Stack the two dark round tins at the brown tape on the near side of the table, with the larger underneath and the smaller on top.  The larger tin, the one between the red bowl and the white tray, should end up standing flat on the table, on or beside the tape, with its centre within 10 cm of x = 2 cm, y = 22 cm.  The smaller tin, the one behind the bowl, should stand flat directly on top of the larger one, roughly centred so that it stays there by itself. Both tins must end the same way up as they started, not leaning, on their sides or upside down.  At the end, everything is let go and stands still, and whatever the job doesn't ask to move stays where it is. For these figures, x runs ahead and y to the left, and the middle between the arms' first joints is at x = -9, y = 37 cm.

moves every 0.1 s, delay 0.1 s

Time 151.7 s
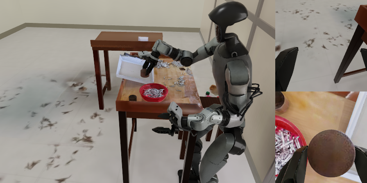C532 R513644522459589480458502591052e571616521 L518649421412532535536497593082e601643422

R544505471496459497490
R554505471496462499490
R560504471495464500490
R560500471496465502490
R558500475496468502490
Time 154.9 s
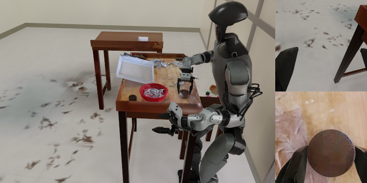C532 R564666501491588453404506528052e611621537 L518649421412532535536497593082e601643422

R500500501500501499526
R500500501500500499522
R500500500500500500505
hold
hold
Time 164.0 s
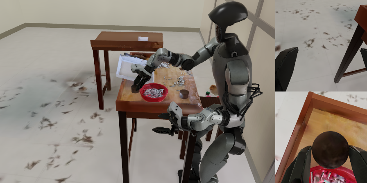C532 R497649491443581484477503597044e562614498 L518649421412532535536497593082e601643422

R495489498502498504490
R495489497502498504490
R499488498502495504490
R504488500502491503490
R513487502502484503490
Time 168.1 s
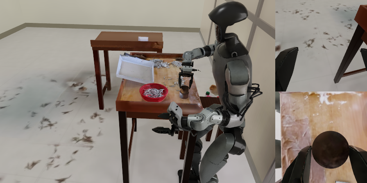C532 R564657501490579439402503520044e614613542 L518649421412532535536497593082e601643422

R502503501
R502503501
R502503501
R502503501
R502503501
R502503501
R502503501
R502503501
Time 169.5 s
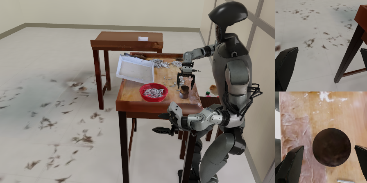C532 R564658501490579440402504521064e615613542 L518649421412532535536497593082e601643422

hold
hold
R501493503
R502488508
R503478516
R503471519
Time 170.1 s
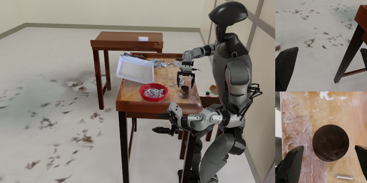C532 R565654505491580440402505521064e616611542 L518649421412532535536497593082e601643422

R502472517
R500476513
R499486508
R498492504e501490503
R499497502e500492502
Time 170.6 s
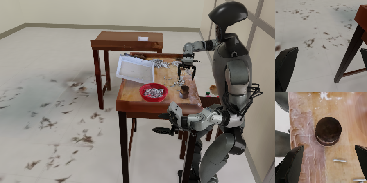C532 R566647509490579440402504520064e618607543 L518649421412532535536497593082e601643422

R500498501
hold
hold
hold
hold
hold
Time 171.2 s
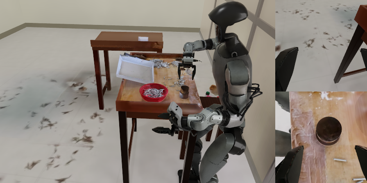C532 R566647509490579439402504520064e618605544 L518649421412532535536497593082e601643422

hold
hold
hold
hold
hold
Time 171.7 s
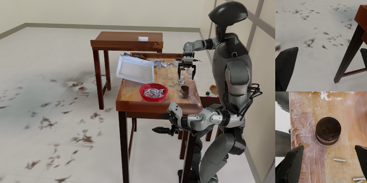C532 R566647510490579439402504521064e618605544 L518649421412532535536497593082e601643422

hold
hold
hold
hold
hold
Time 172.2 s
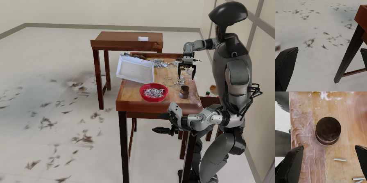C532 R566647510490579440402504521064e618605544 L518649421412532535536497593082e601643422

hold
hold
hold
hold
hold
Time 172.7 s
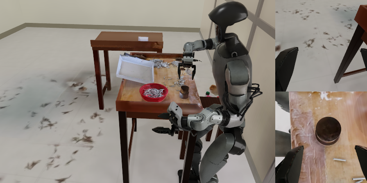C532 R566647510490579440402504521064e618605544 L518649421412532535536497593082e601643422

done
